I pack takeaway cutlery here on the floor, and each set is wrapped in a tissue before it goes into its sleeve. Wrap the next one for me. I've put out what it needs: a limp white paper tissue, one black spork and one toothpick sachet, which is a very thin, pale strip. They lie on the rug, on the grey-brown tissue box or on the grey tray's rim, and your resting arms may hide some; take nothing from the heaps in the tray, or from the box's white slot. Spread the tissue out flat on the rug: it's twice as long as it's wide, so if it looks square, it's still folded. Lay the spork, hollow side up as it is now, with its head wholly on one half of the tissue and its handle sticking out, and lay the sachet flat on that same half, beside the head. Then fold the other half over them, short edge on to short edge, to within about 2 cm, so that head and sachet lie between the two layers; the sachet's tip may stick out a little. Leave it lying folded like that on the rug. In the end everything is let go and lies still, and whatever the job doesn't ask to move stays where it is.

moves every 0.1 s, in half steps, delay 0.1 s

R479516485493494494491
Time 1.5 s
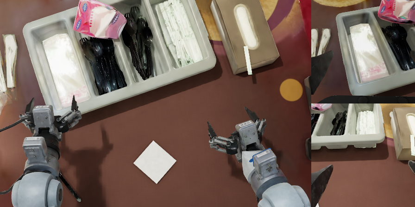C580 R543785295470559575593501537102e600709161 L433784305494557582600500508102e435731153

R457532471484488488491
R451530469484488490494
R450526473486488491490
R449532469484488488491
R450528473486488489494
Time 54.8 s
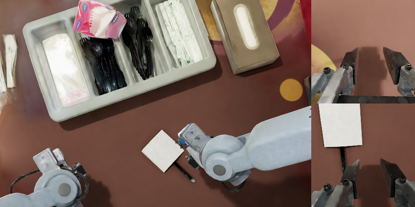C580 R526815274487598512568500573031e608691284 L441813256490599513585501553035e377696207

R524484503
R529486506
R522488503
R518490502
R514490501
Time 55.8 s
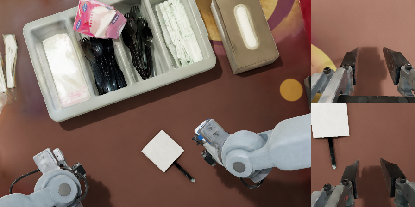C580 R535811276487598512568500573031e617685279 L441813256490599513585501553035e377696207

R500496498e497492505
Re496494507
hold
hold
hold
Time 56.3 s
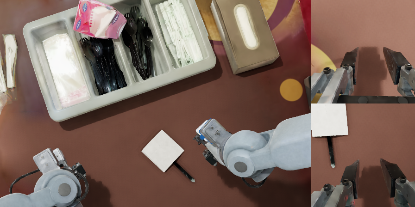C580 R536811276487598512568500573031e617683280 L441813256490599513585501553035e377696207

hold
hold
hold
hold
hold
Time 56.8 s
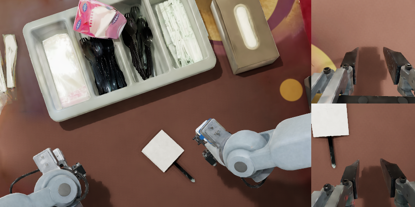C580 R536810276487598512568500573031e617683280 L441813256490599513585501553035e377696207

hold
hold
hold
hold
hold
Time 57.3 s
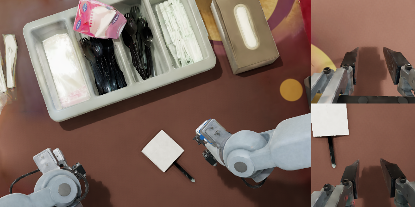C580 R536810276487598512568500573031e617683280 L441813256490599513585501553035e377696207

hold
hold
hold
hold
hold
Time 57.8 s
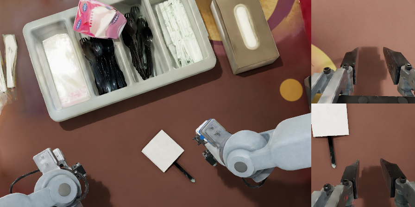C580 R536810276487598512568500573031e617683280 L441813256490599513585501553035e377696207

done
